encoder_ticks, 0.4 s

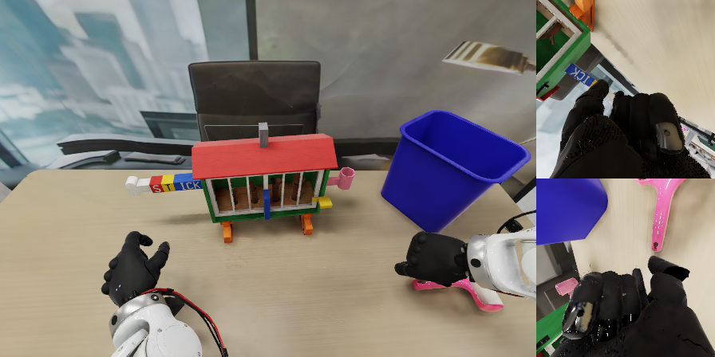R joints 27 -25 -73 -103 -63 -5 -10, 397 -333 86, 5 -36 -93, -68 -70 23, 22, tips -21 -136 202, -16 -161 196, -21 -125 110, -6 -125 109, 8 -117 98. L joints 105 -70 -62 -108 12 46 59, 429 230 138, 91 -27 -32, 26 96 -6, 22, tips -12 128 204, -3 156 196, -19 123 108, -9 124 94, 8 116 92. Camera 166 -8 612, 69 1 -72, 1 -100 0
2360,1763,1221,871,1337,1987,1932,22,-21,-136,202,-16,-161,196,-21,-125,110,-6,-125,109,8,-117,98,3239,1246,1345,817,2189,2573,2714,22,-12,128,204,-3,156,196,-19,123,108,-9,124,94,8,116,92

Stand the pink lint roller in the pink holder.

2380,1899,1189,896,1546,2104,1932,26,-20,-136,202,-16,-161,196,-21,-125,110,-6,-125,109,8,-117,98,3239,1246,1345,817,2189,2573,2714,24,-12,128,204,-3,156,196,-19,123,108,-9,124,94,8,116,92
